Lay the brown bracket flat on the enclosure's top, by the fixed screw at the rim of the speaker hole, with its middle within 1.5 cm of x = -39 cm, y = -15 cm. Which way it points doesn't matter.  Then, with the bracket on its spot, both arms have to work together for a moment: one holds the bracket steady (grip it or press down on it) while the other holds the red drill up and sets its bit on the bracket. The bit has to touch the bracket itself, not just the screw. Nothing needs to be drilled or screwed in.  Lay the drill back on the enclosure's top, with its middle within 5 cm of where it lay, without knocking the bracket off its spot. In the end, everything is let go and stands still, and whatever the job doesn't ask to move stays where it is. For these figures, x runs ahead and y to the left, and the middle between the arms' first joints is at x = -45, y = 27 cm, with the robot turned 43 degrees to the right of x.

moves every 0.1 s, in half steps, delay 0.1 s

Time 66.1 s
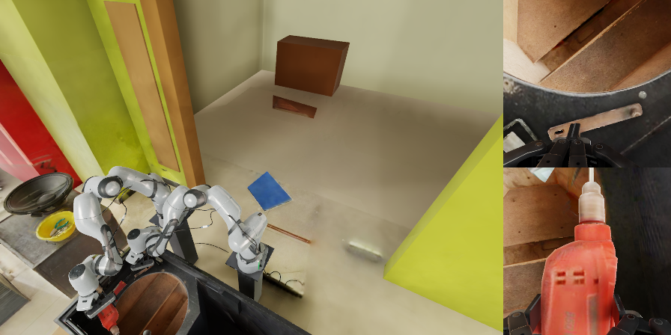C541 R307853362507598483438490422078e310714462 L332870434493600496407492464001e429738468

R499498496
hold
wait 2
R501494497503496503490
R503486497508494505490
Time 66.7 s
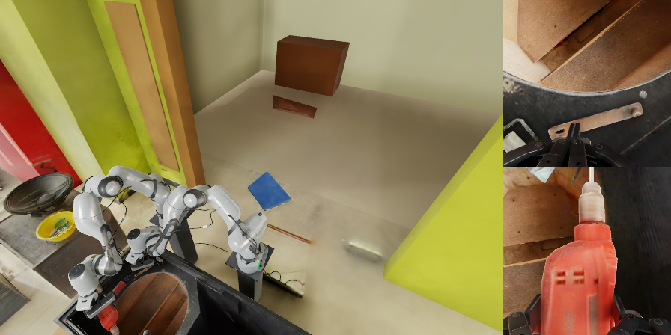C541 R307853361507598482439490421078e310714463 L332870434493600496407492464001e429738468

R507474495516490509490
R509464490524486513490
R510456488530482519490
R512452485534478522490
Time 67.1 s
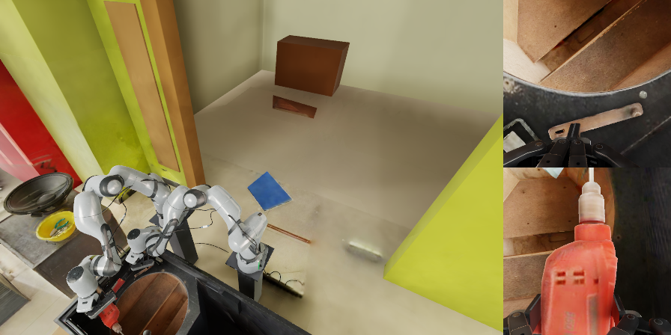C541 R309850363505600492443496418078e313713462 L332870434493600496407492464001e429738468

R509456488536474523490
R503462490539472524490
R490472497539472526490
R481482501540472528490
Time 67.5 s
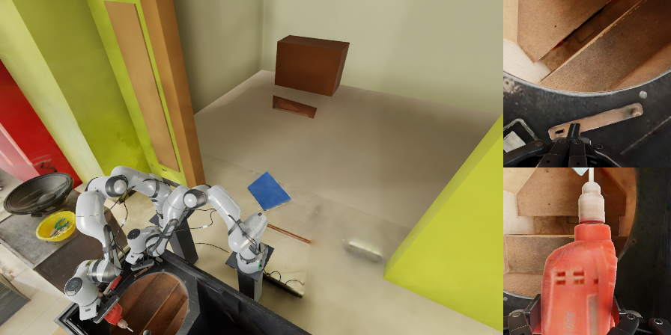C541 R314841364497599511454508411078e319712458 L332870434493600496407492464001e429738468

R475494503540472528490
R474504503539470526490
R472512504539470526490
R470514507541468525490
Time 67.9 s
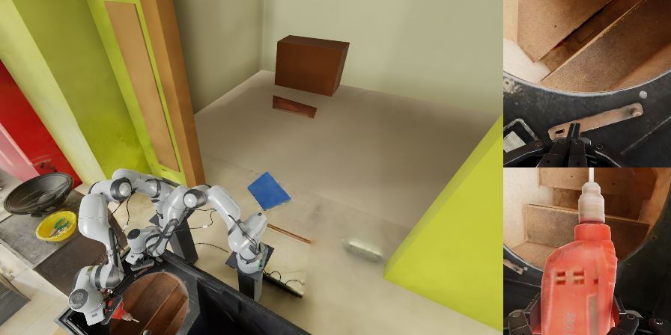C541 R315836367484595527466521408078e325714453 L332870434493600496407492464001e429738468

R468514512542468527490
R465514515543468529490
R462514518541466530490
R461514521541466530490
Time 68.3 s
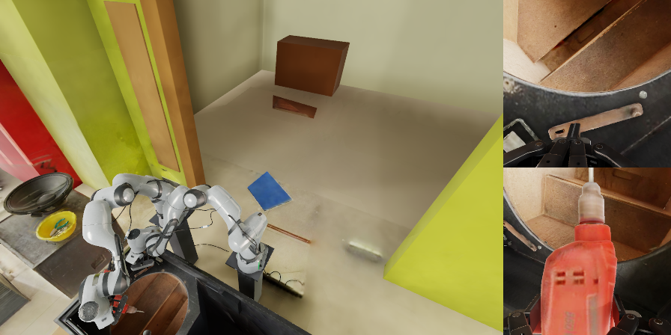C541 R316836370471587540478535409078e329719447 L332870434493600496407492464001e429738468

R458512526541464532490
R457510529543464531490
R455510534544464533490
R455508534542462534490
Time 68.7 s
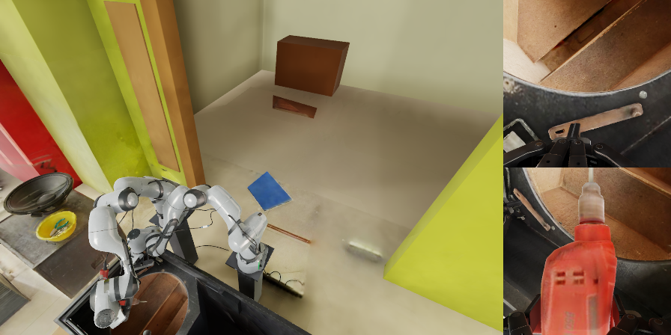C541 R315838375456576548490549414078e333723443 L332870434493600496407492464001e429738468

R453506534541462536490
R452504537541460536490
R452502543542458538490
R450498548542458538490
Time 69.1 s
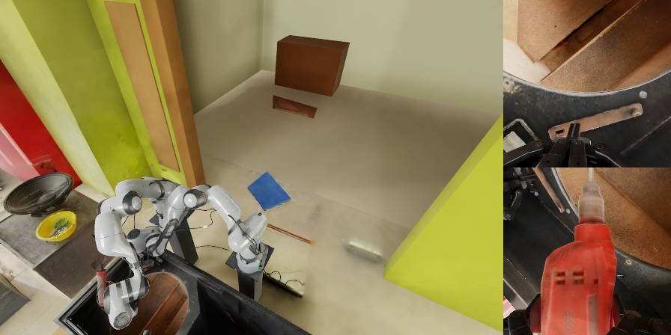C541 R314840380441563551499562422078e338727440 L332870434493600496407492464001e429738468

R450492550542456540490
R448486551540456541490
R450480544536458540490 L501500497
R452478539533462537490
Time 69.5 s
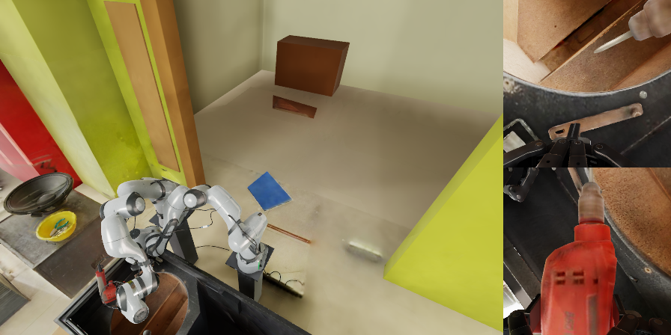C541 R312842387427549547505574433078e341728439 L332870434493600496407492464001e429738468

R457474529527468533490
R458468520524472532490
R461466510519478527490 L501504497
R463464503513482525490 L501506497
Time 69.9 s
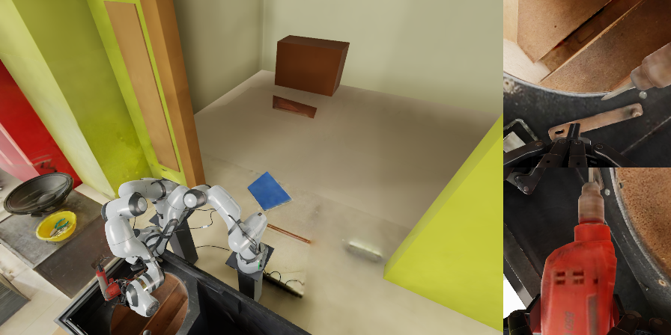C541 R310843391419540543507580440078e343728438 L332870434493600496407492464001e429738468

R466464500511486524490 L501510497
R467464497510486522490 L500512500
R468464499510486522490 L498510501
R468464499510488522490 L496510501
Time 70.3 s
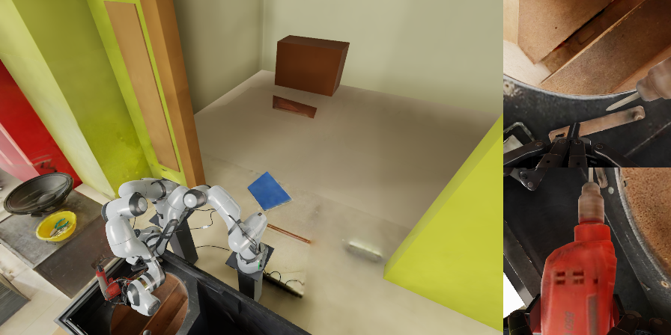C541 R310843392418538542508581441078e344728438 L333871433494600496407493464001e429739469

R468464499510488522490 L495510504
R468464499510488522490 L493510505
R468464499510488522490 L493510505
R468464499510488522490 L491512505
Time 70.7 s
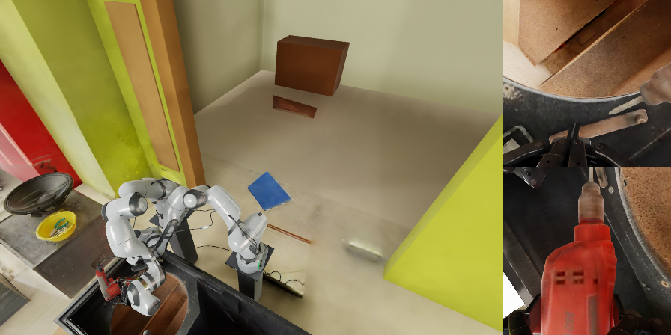C541 R309843391417538542507581442078e344728438 L333872433494600495407493464001e429739469

R475472501509490518490 L491512505
R485482501506492511490 L491512505
R494492500502496506490e515496501 L490510508
R497496499e511496500 L490508508
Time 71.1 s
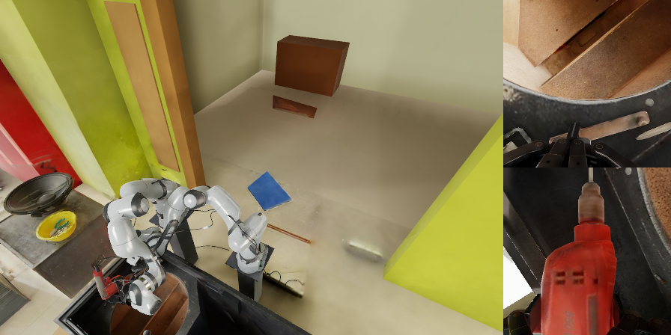C541 R306839392413530539503583445078e346728438 L334873433495600495407493464001e429740469

R497496499 L490506508
L489506506
L489506506
L489506506
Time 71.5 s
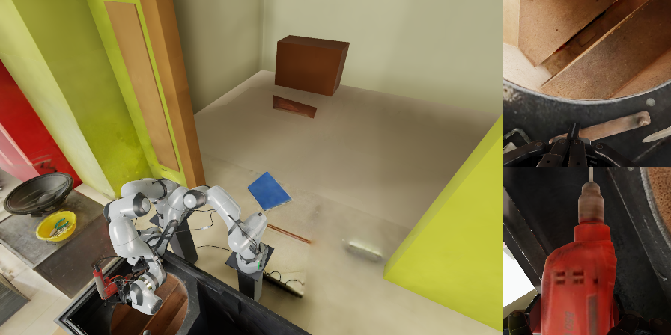C541 R306838391412528539503583445078e347728438 L334874433495600495407493464001e428740469

R499502503 L489504506
R499504503 L489504506
R499504503 L489504506
L489504504
L491504503
L491504503
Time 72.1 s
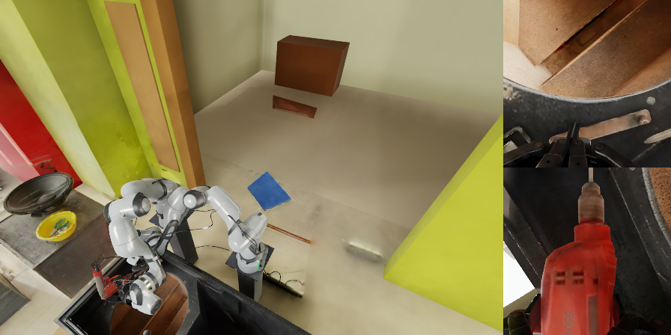C541 R305838391412528539502584445078e347728438 L333874433495600495407493464001e428740469

L492504503
L492504503
L492504503
L492504503
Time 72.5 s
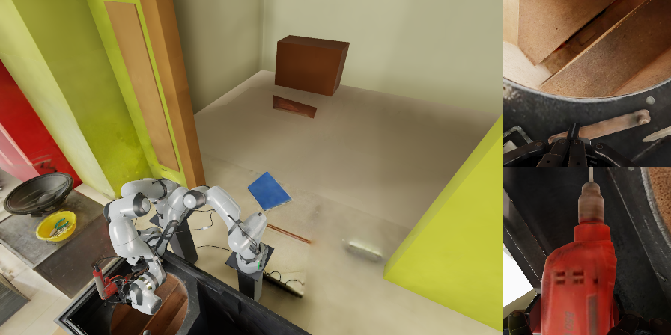C541 R305839391412529539503583445078e347728438 L333874433495600495407493464001e428740469

L492504503
L492504503
L494504502
L497504503
L499504503
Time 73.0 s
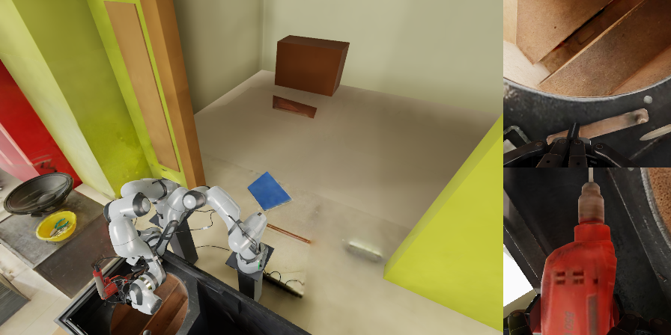C541 R305839391412529538503583445078e347728438 L332874433494600496407493464001e428740468

L501504502
L501504502
R503508501 L501504502
R504516500 L501504502
R506524500 L501504502
R506530500 L501504502
R508536499 L501504502
R508540499 L501504502
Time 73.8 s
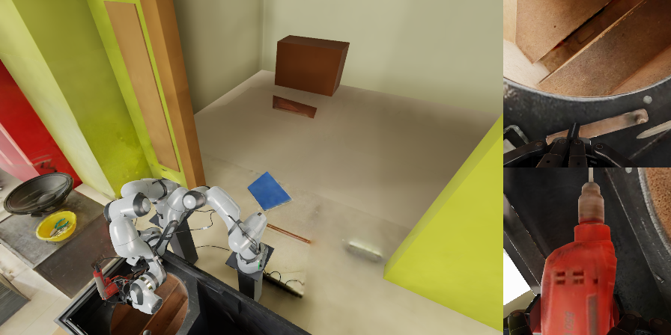C541 R306840391412529538504583445078e347728438 L332874433493600496407492463001e428740468

R508544499 L501504502
R507546495 L501504502
R504544494 L501504502
R502542493 L501504502
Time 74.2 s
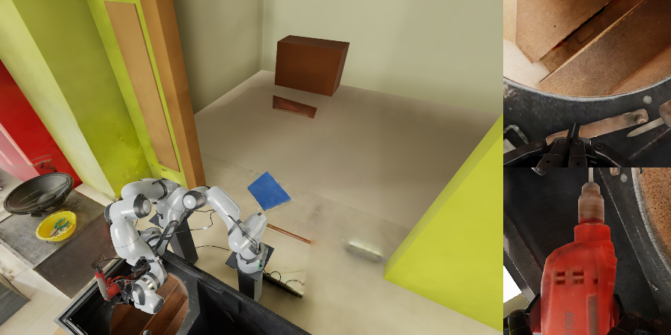C541 R307844392412529538505584447078e348730437 L332874433493600496407492463001e428740468

R497538492495504504490 L501502502
R495536493495504504490 L501502502
R495536493495504504490 L501504502
R495536493495504504490 L501504502
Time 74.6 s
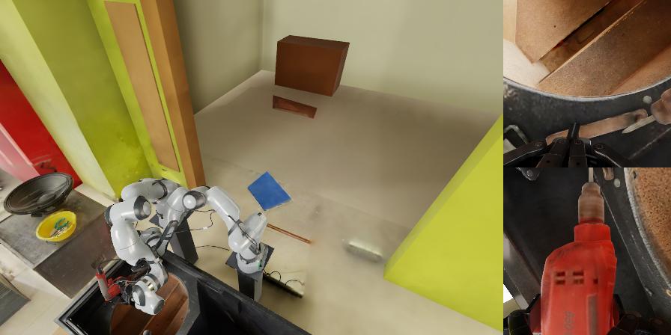C541 R306847393412529538505585447078e348732436 L332874433493600496407492463001e428740468

R497534491495502504490 L501504502
R498532490495502504490 L501502502
R498528490495502504490 L501502502
R500524489495502504490 L501504502
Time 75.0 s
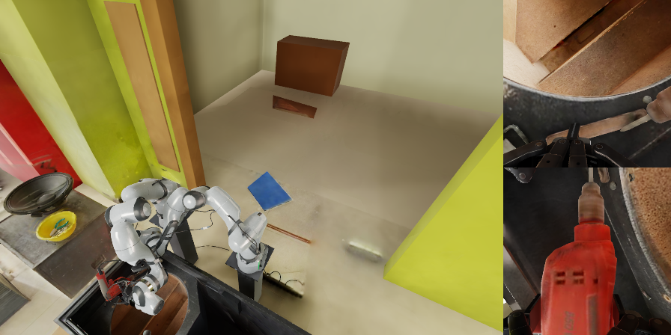C541 R306849393413530538506585447078e347733436 L332874433493600496407492463001e428740468

R498520488496502506490 L501502502
R498520488494502507490 L501502502
R498520488494502507490 L501504502
R500520489496502506490 L501504502
